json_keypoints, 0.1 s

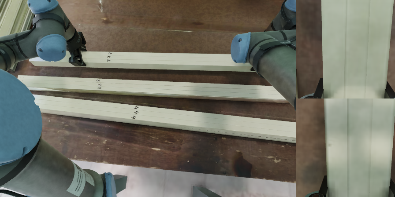R 597 -335 70, -1 -1 -100, -100 -6 1, 54. L 554 365 71, 0 0 -100, 100 7 0, 54. Camera 164 -21 783, 31 11 -94, 13 -99 -8
{"right": {"points": [598.1, -334.3, 189.7, 634.0, -332.6, 69.4, 560.1, -337.3, 70.1]}, "left": {"points": [555.0, 365.6, 191.3, 591.4, 367.8, 71.2, 517.5, 362.9, 71.5]}}

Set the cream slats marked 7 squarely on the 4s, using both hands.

{"right": {"points": [586.4, -335.0, 200.5, 602.6, -334.7, 80.4, 568.2, -336.6, 80.7]}, "left": {"points": [546.5, 364.6, 202.1, 562.5, 365.3, 82.0, 529.3, 363.4, 82.2]}}
